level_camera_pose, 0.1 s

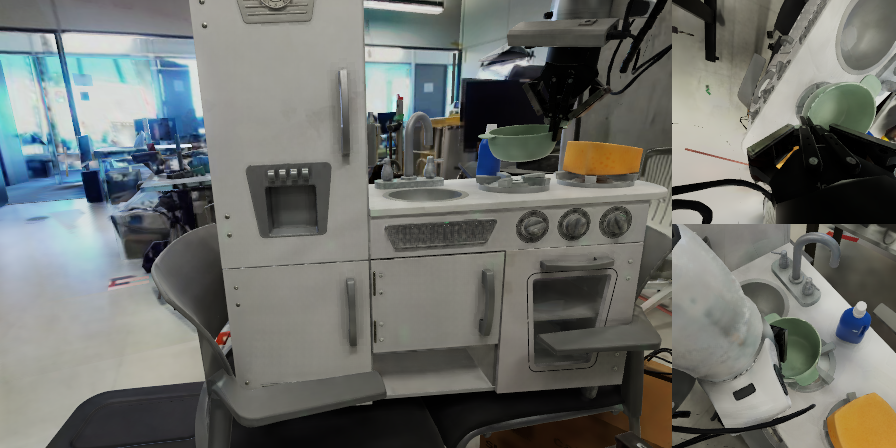R 381 20 671, 1 97 25, -61 -20 77, 4. Camera 215, -1 24 97, 100 5 0
R595505418501597525439480577004

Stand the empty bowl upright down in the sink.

R586504419499597525430481569000
